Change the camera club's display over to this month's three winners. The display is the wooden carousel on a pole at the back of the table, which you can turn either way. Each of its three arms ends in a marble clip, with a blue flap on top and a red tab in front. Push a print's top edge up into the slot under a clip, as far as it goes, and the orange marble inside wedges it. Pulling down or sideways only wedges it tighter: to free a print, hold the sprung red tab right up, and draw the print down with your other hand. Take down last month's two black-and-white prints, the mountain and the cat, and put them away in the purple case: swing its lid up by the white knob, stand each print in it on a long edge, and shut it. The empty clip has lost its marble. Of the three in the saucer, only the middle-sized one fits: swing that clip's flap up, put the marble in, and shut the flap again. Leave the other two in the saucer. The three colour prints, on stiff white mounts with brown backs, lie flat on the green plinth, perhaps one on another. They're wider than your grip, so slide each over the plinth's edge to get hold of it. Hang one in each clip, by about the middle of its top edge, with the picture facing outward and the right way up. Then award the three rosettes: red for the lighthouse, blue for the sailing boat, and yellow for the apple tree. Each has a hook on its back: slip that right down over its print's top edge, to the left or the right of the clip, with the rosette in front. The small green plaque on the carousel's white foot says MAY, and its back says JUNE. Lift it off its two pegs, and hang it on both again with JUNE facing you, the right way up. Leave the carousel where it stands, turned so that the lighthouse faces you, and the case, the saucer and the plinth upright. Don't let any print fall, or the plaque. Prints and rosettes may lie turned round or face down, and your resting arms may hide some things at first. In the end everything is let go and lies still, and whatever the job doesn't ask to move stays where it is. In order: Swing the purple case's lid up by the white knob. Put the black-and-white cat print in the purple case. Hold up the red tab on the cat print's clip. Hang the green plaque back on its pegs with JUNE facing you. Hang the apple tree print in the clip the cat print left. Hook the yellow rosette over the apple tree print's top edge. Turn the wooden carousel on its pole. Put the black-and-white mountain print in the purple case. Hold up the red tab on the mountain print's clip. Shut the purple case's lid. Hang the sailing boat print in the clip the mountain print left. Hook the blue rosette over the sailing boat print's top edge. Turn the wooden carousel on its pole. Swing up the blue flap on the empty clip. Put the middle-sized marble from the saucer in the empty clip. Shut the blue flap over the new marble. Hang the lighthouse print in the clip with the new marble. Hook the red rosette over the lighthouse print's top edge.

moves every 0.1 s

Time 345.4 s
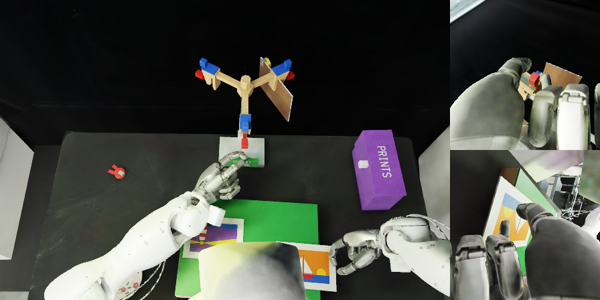C563 R577787300449560438508432427022e634698250 L512752366584450521524568570028e417742277

R515497499489519504500e502498488
R511498500492515503500e502498490
R508498500494511503500e501499492
R505499500496507502500e501499495
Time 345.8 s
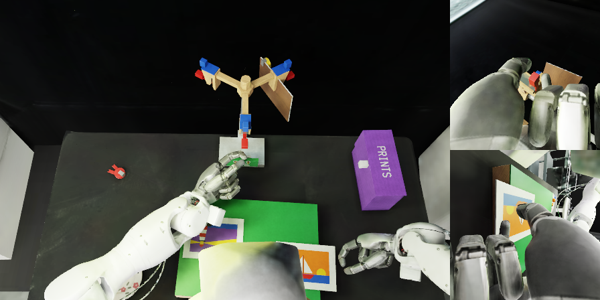C563 R581786300435551444498424435022e635697246 L512752366584450521524568570028e417742277

R502500500e500499498
hold
hold
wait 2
R500501500e500500500
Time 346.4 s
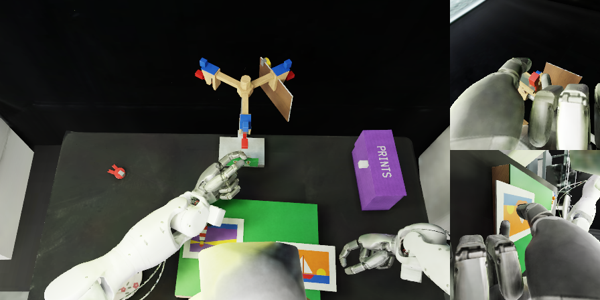C563 R581786300434550444497424435022e635697246 L512752366584450521524568570028e417742277

R501503499496503499500e500500503
R502505499492506499500e499499507
R502508498489507499500e498500511
R501510497486508499500e497501514
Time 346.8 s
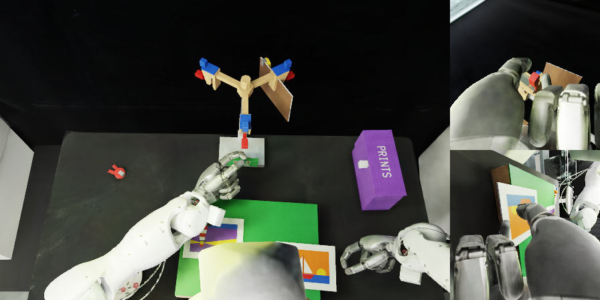C563 R582789299429543445490416447022e634697249 L512752366584450521524568570028e417742277

R500511496483509499500e496502516
R499512495482510499500e496503517
R497512494481509499500e495504517
R496511493481508500500e495505518
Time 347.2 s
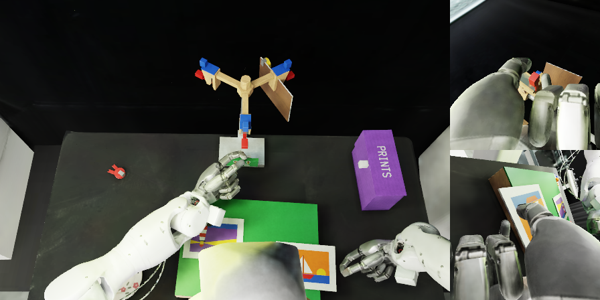C563 R581793298422530446484406471022e633698255 L512752366584450521524568570028e417742277

R494509492482508501500e494506517
R493508493483507501500e494506515
R493507494485505501500e495507513
R493505494488504501500e495506510
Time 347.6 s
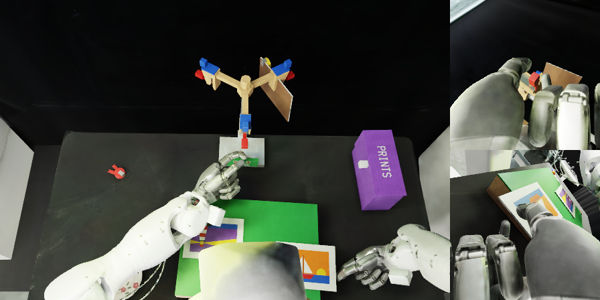C563 R578797295415514449484401500022e630701262 L512752366584450521524568570028e417742277

R495504495491503501500e496504508
R497502498494502501500e498503505
Re499501501
hold
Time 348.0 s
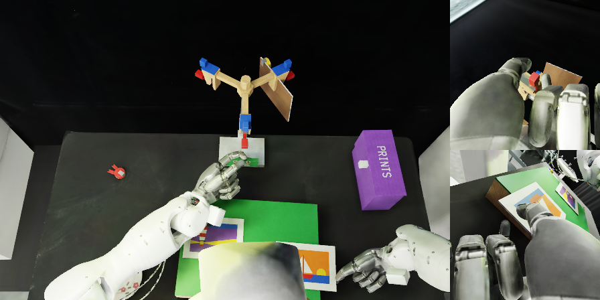C563 R577798294414510450485401507022e629702264 L512752366584450521524568570028e417742277

hold
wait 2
R495500497
R491500494
R491500494501500499500
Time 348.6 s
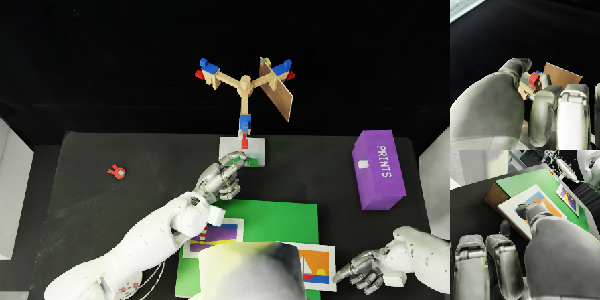C563 R575798292414510450485401507022e629702264 L512752366584450521524568570028e417742277

R492501495
R493501496e497494508
R494500496e496492509
R494500497
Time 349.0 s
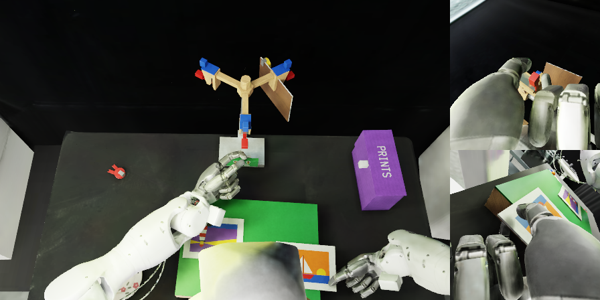C563 R572798290414510450484402507022e629700265 L512752366584450521524568570028e417742277

R497500498500500500478
R499500500500500500478
hold
hold
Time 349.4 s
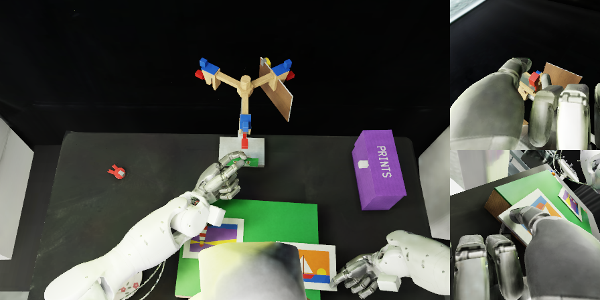C563 R571798290414510450484401507002e629700265 L512752366584450521524568570028e417742277

hold
R500494500499500501500
R500488500498500503500
R500486500498500504500
R500486500498501503500e499491502
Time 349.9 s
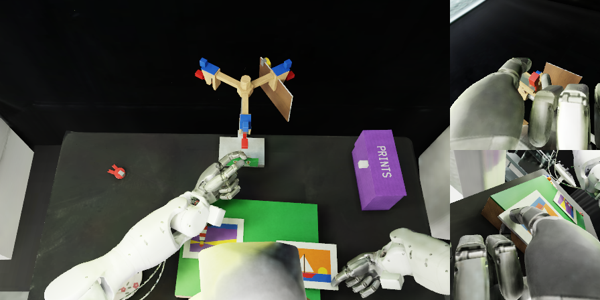C563 R571793290413506450488401510002e629699264 L512752366584450521524568570028e417742277

R500489500499501503500e498490505
R500495501
hold
hold
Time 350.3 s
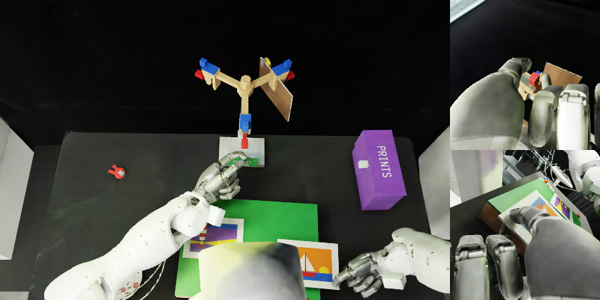C563 R571791290413504451490401510002e628696266 L512752366584450521524568570028e417742277

hold
R491490530511497500500e496495508
R472466583533493500500e489485520
R466455589537493501500e487482520
R482475542517496501500e494491509
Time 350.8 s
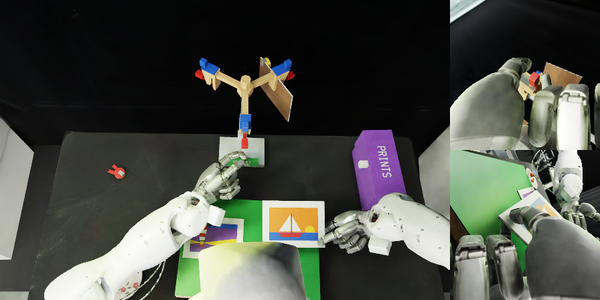C563 R562779317417522449491404472002e625692271 L512752366584450521524568570028e417742277

R497496507
hold
hold
hold
R500502507503500499500e499501502
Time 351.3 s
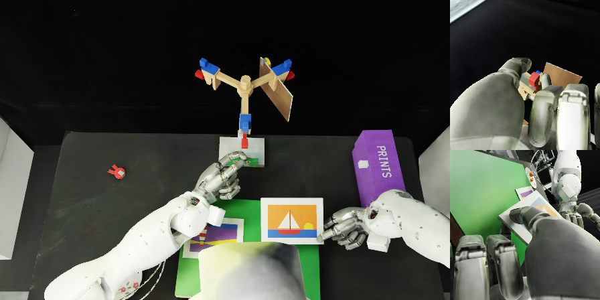C563 R561779318417524449491405470002e624692273 L512752366584450521524568570028e417742277

R499509527510501495500e494504510
R495516553520501493500e487510520
R487517573528499493500e480517528
R476513585534498494500e475524531
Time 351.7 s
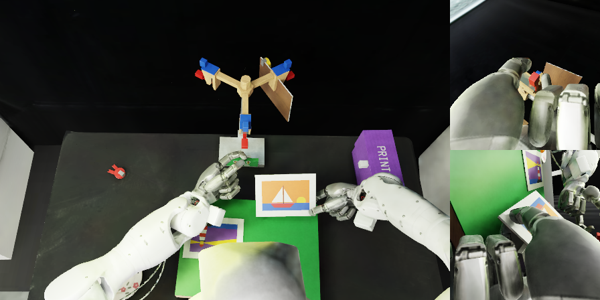C563 R558785344421548462482422440002e618698281 L512752366584450521524568570028e417742277

R464507588538498497500e470531530
R456501582540498501500e467536527
R452497569538497503500e465539522
R455495553533498504500e466539515
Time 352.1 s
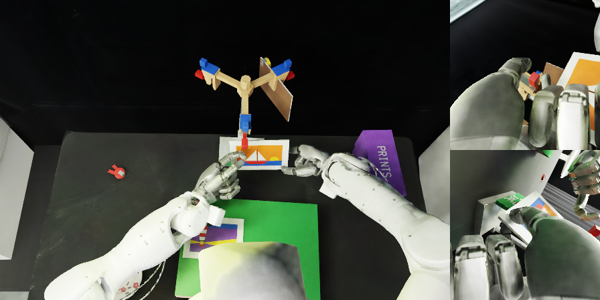C563 R540784378421561493485469406002e605712291 L512752366584450521524568570028e417742277

R462496538527499505500e470535509
R473498524520500504500e477528504
R484500512511500502500e486516501
R494500503504500501500e495506501
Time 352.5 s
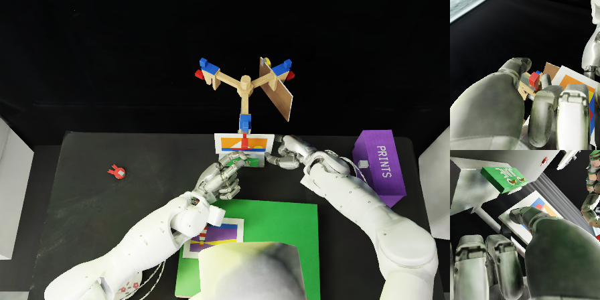C563 R530783388419558507486492401002e596723294 L512752366584450521524568570028e417742277

hold
hold
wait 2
R501496503499500500500
R501492505498499501500
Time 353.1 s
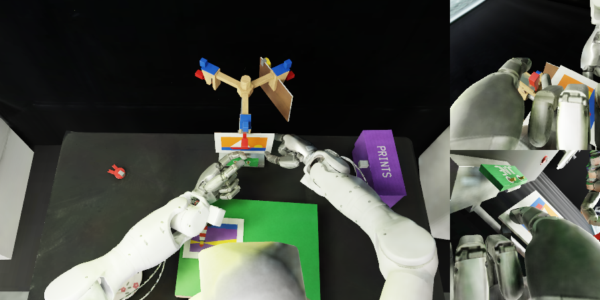C563 R531782388418557507486492401002e596722294 L512752366584450521524568570028e417742277

R500492505
R499494504
R499492502501500500500
R499490501502500500500
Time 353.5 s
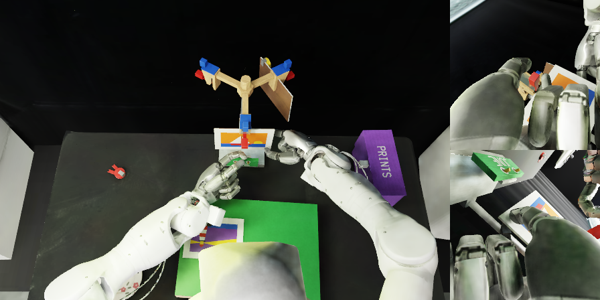C563 R530779390418557506487492401002e596721294 L512752366584450521524568570028e417742277

R501488501503501500500
R501487500503501501500
R501492500
R500492501
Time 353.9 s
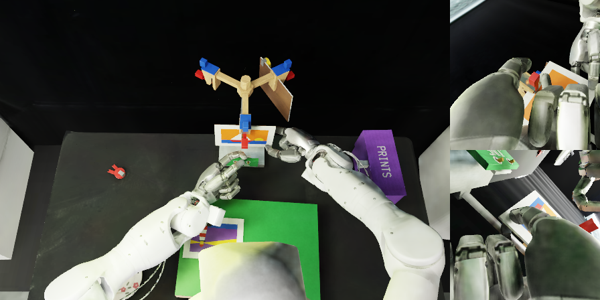C563 R531774390418556509486495401002e598719294 L512752366584450521524568570028e417742277

R500488500500500501500
R500490500
R500492500497500501500
R500492500496500501500
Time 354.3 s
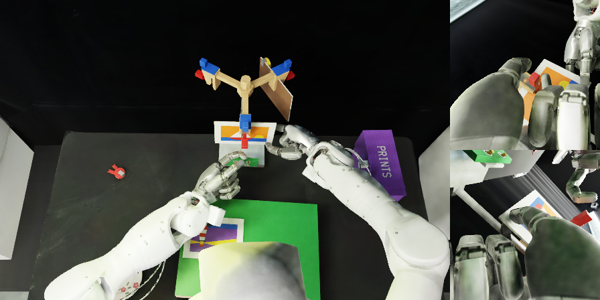C563 R530770390417555507486492401002e600717294 L512752366584450521524568570028e417742277

R501494501497500501500
R500496501
R500498501
hold
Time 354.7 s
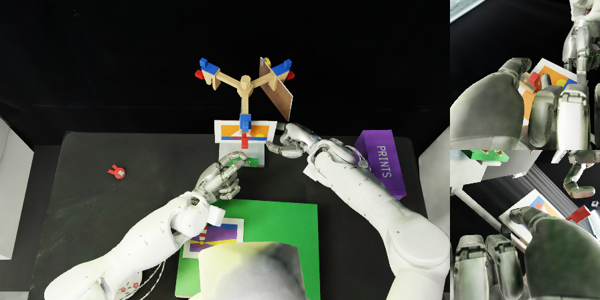C563 R531769390416555506486490401002e600717294 L512752366584450521524568570028e417742277

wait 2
R500499501500501500540
R500499501500501500540
R500499500500500500531
R500500499500500500511
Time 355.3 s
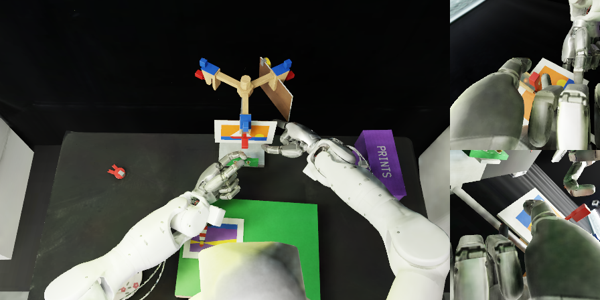C563 R531769390416554507486490402043e600716294 L512752366584450521524568570028e417742277

R500501499500500500505
hold
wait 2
R518497495e511493495
R550493485500499499500e530482484
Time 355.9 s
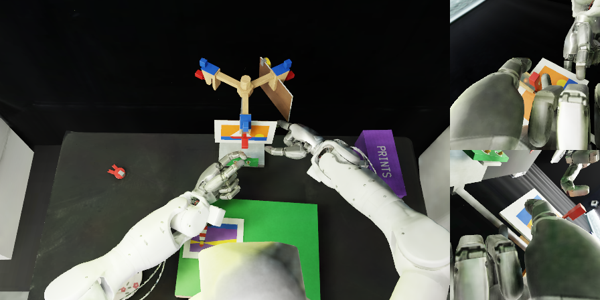C563 R537768388416554506487490401045e603715292 L512752366584450521524568570028e417742277

R557493483e533481481
R529496492e516491490
R505499498
hold
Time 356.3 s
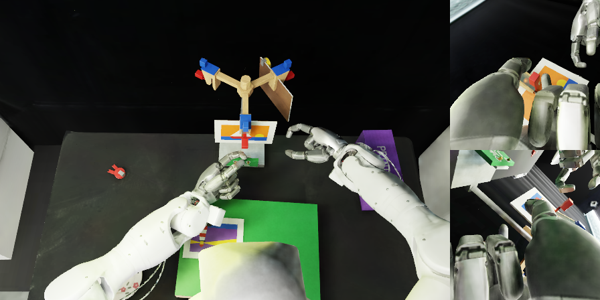C563 R548767385417555506486490401045e610711288 L512752366584450521524568570028e417743277

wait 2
L500500499499500499500e500501499
L498500496497500494500e500504495
L495500493493499488500e500509489
L491500490489498483500e500513482
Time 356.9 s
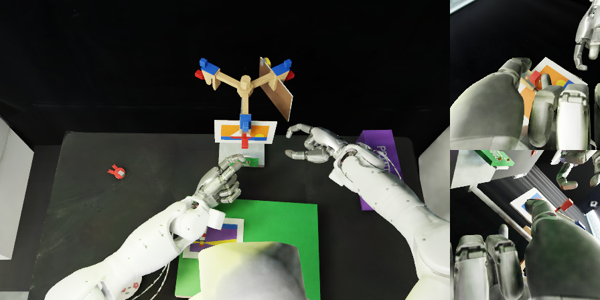C563 R548767385417555506486490401045e610711288 L510752363577441526532570565028e416745273

L486501488486496479500e499515477
L479503488484494475500e499516472
L472505487482493472500e499516466
L465508487481491470500e499515462
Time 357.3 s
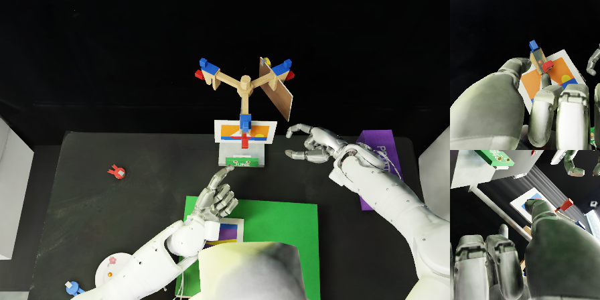C563 R548767385417555506486490401045e610711288 L499753358546426549554567551028e416752260

L457512486481489469500e499513458
L451517484480487469500e498509455
L446522482480485470500e498505454
L443525479481483471500e498501454
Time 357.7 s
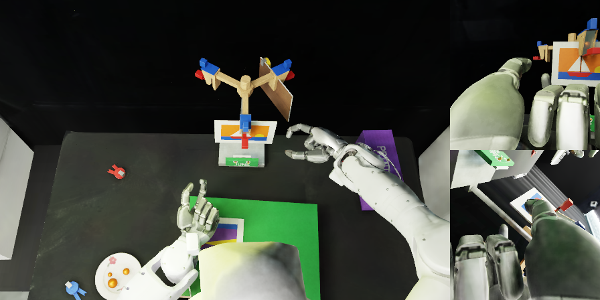C563 R548767385417555506486490401045e610711288 L477761351498435576572552546028e415755241

L443528475482482473500e498497455
L444529472483482475500e498494456
L447528469484483478500e498491458
L452526468486484481500e498488462
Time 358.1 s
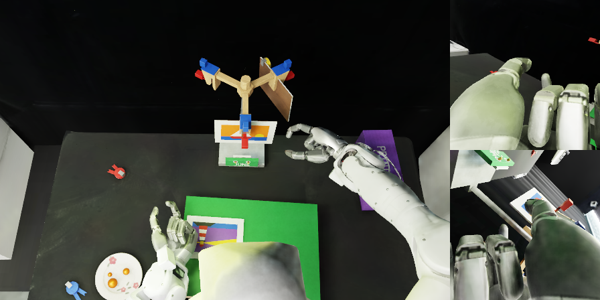C563 R548767385417555506486490401045e610711288 L453773339458463583575537555028e414752223

L459524468487484483500e499488468
L465520470489486486500e499488473
L473516475492490490500e499488479
L481511481494493493500e499491485
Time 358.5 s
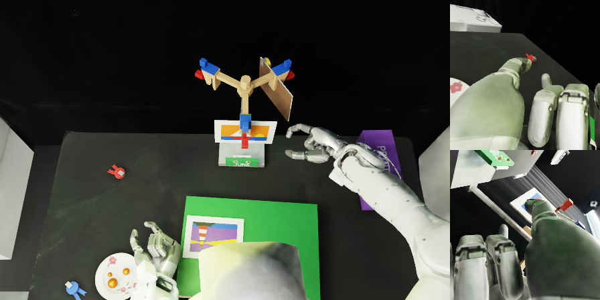C563 R548767385417555506486490401045e610711288 L440781327438485577571532563028e413747212

L489506489496495496500e500495492
L496502496e500499497
hold
hold
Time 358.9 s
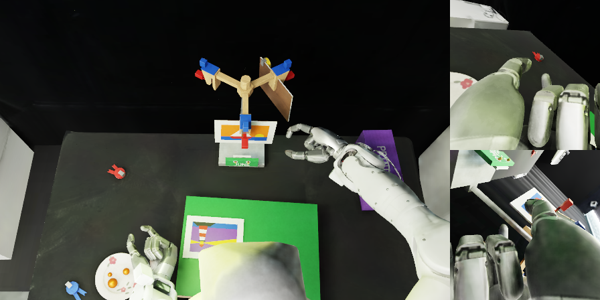C563 R548767385417555506486490401045e610711288 L438782326435489575570532564028e413746210

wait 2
L497501500500499499500e501500499
L490503500499496497500e502501498
L482505499498492493500e505502496
L474508496496488490500e508502493
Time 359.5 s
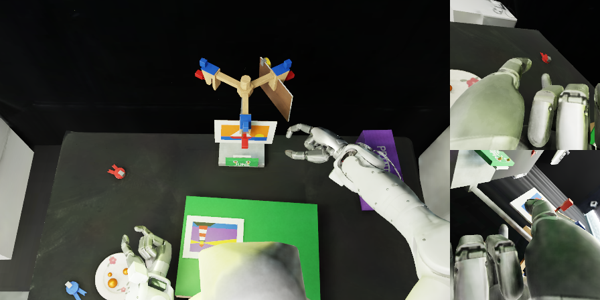C563 R548767385417555506486490401045e610711288 L432784325428496569566529570028e415747209

L467511494495486488500e510503492
L463513491495483485500e512503491
L460515486495481483500e513503490
L460515482496480482500e515503488
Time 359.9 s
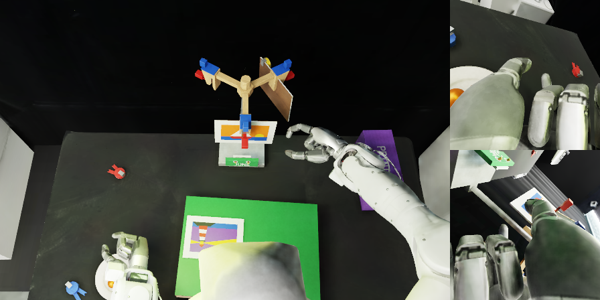C563 R548767385417555506486490401045e610711288 L415790320414520547551520584028e420748205

L461515478497480480500e516502488
L463516474498479479500e517501487
L467514472498479479500e517501488
L471513471499481480500e517501488
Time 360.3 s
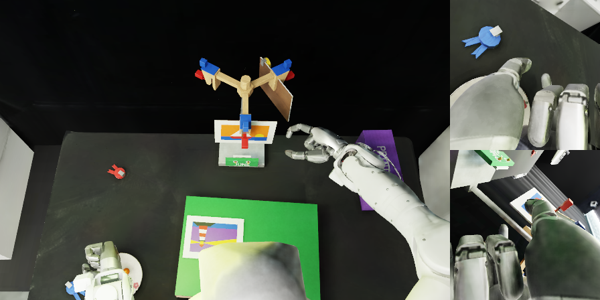C563 R548767385417555506486490401045e610711288 L400796309415549519527511596028e427749200

L475510471501482481500e517500488
L480508472502483482500e515499489
L484505475502485484500e514499491
L486503478502487486500e512499492
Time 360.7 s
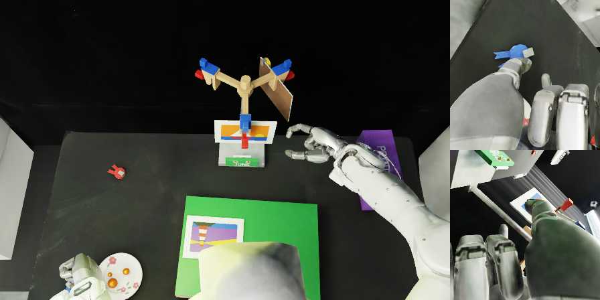C563 R548767385417555506486490401045e610711288 L391799298429570501505504600028e433749195

L490502482503490489500e510499493
L493501487502493493500e508499495
L496500493501496496500e504500498
L499500497e502500499
